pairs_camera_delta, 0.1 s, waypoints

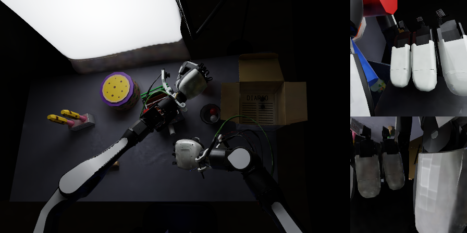R 76 132 735, 13 54 83, 97 11 -22, 19, tips 40 94 67, 43 49 71, 22 73 5, 37 71 -9, 48 71 -25. L 52 -171 798, 29 -23 93, 82 -44 -37, 17, tips 44 -92 69, 44 -48 71, 22 -72 11, 34 -72 -3, 47 -70 -18. Camera 867, -20 -22 -96

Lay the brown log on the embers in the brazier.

R: position x=+0 y=-1 z=+0 rotation rx=+0.3 ry=+0.0 rz=+0.0 grip=+7 thumb thumb_x=+0 thumb_y=-1 thumb_z=+0 index index_x=+0 index_y=+1 index_z=+0 ring ring_x=+0 ring_y=+0 ring_z=+0 | L: position x=+2 y=+1 z=+6 rotation rx=+0.3 ry=-0.2 rz=+0.0 grip=-17 thumb thumb_x=+0 thumb_y=+0 thumb_z=+0 index index_x=+0 index_y=+0 index_z=+0 little little_x=+0 little_y=+0 little_z=+0
